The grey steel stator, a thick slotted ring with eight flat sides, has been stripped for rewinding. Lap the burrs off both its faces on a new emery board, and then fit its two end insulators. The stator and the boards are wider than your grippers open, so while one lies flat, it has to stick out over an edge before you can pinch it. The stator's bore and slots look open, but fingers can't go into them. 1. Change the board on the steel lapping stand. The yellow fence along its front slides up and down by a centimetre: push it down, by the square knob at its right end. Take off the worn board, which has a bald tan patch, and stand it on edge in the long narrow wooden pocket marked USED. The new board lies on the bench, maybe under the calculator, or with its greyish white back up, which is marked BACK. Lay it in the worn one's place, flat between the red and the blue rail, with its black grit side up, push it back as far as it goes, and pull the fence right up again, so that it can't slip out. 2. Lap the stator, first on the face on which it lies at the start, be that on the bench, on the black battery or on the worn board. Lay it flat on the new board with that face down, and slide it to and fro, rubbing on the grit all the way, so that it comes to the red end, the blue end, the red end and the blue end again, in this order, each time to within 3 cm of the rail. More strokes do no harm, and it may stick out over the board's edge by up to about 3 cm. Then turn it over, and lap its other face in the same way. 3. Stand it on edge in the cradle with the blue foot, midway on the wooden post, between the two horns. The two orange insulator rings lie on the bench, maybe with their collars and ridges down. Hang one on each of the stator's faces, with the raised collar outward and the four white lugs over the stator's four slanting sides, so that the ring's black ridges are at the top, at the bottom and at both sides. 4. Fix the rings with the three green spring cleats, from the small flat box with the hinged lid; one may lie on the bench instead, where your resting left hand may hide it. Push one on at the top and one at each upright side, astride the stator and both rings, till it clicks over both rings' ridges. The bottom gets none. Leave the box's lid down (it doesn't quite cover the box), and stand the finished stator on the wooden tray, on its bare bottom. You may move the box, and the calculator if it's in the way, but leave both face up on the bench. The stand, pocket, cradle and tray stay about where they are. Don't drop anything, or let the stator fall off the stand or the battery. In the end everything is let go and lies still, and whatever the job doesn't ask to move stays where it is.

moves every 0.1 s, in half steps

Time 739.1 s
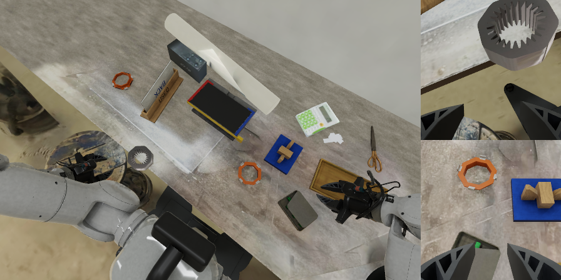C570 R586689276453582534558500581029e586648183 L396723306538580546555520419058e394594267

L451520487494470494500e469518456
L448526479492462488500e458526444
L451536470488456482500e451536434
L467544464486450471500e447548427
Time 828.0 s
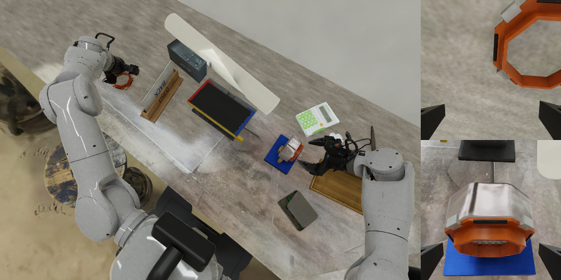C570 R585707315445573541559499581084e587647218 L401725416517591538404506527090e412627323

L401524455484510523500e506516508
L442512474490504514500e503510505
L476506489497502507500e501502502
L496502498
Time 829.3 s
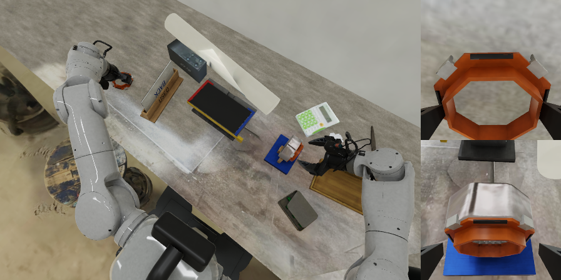C570 R585707315445573541559499581084e587647218 L392735414510594533405500531090e412637327

hold
hold
L498500501500498500460
L498500501500498500460
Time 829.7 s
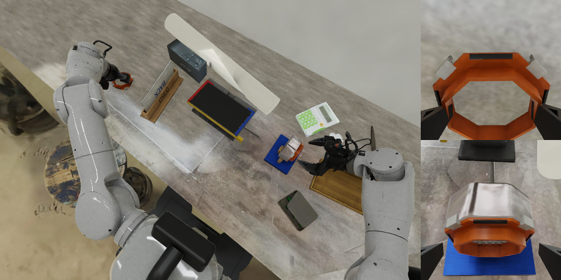C570 R585707315445573541559499581084e587647218 L391735414510594532405500530075e412637327

L500500500500500500460
L500500500500500500460
L500500500500500500460
L500500500500500500460
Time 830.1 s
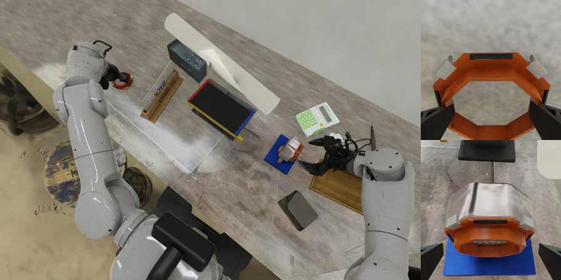C570 R585707315445573541559499581084e587647218 L391735414510594533405500530074e412636327

L500466500
L500430500
L503442505
L506476506
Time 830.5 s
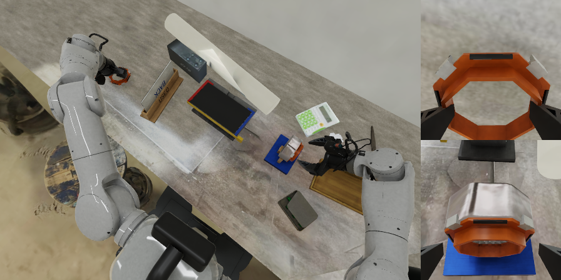C570 R585707315445573541559499581084e587647218 L391726414510594533405499530074e413631325

hold
hold
L511496505502500499490e502498499
L539488522506500494490e507496500
L580472548512498490490e516494502
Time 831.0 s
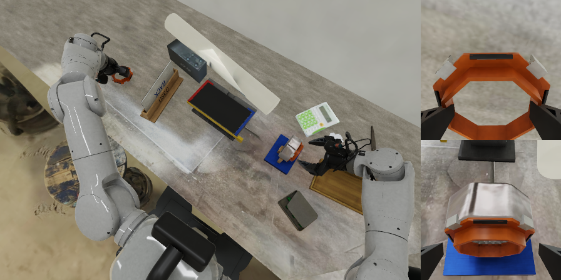C570 R585707315445573541559499581084e587647218 L396725417512593535404501529074e414631325

L618456570517496486490e526490502
L657440578520496480490e534488504
L687426576518496473490e538486504
L711414562516496470490e543484503
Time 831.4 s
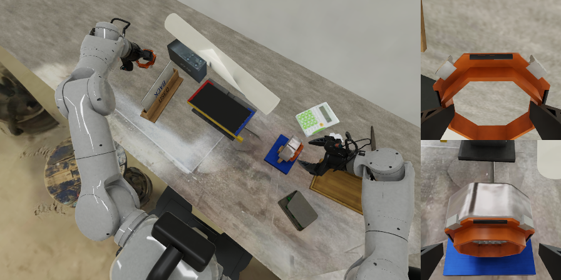C570 R585707315445573541559499581084e587647218 L428713431523585547404512525074e420629326

L732404546512498468490e548480500
L746398520506500465490e551480497
L750392493500502464490e553480496
L747394464494506466490e551480493
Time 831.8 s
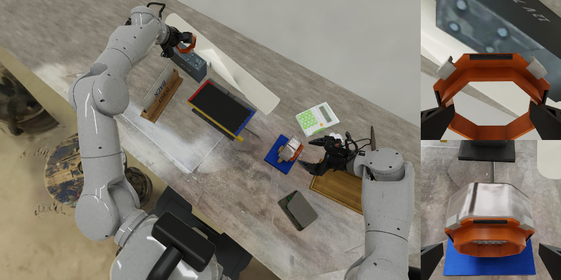C570 R585707315445573541559499581084e587647218 L476694433542577549409535524074e430625326

L740390440491512468490e549480491
L726394418487514470490e548482490
L703400402485516474490e544482487
L676408393483520478490e540484488
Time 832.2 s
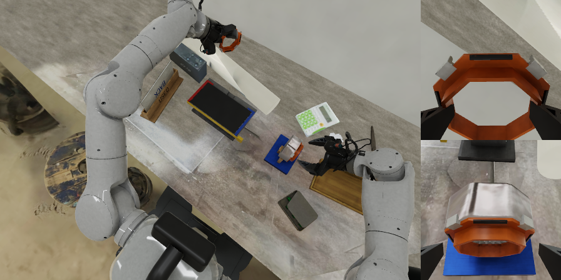C570 R585707315445573541559499581084e587647218 L519674416561571536420554527074e439621324

L647420396483520482490e536488489
L614434411488516486490e528490491
L581454427492514491490e519492492
L547472455494508494490e511494495
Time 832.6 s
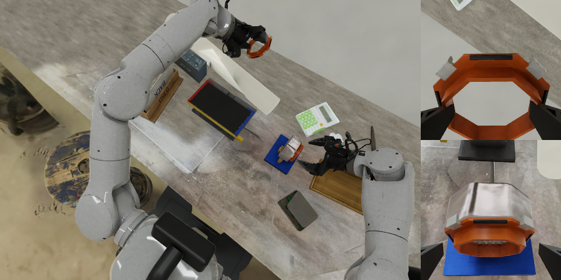C570 R585707315445573541559499581084e587647218 L540663399570568523428563530074e444620322

L519486482e505498497
L503494498
L500494500
L500496500
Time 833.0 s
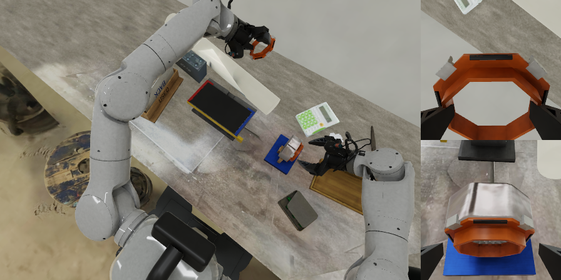C570 R585707315445573541559499581084e587647218 L541662398570568522429564530074e445619322

L501496502
L508504497497500499490e501504502
L524526489488496493490e506516508
L543558474475490488490e507530514
